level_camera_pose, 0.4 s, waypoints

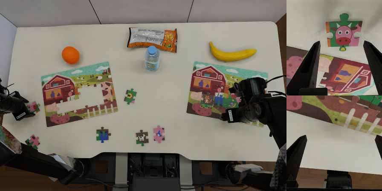R 303 781 67, -1 100 0, 99 1 11, 97. L -520 815 109, 0 100 0, -53 0 84, 62. Camera 849, -5 98 19, 100 5 0
R576695267499600500599501511097 L370704277500600500447500584062

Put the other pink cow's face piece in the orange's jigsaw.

R580695268499600500599501511098 L367705276500600500446500584062
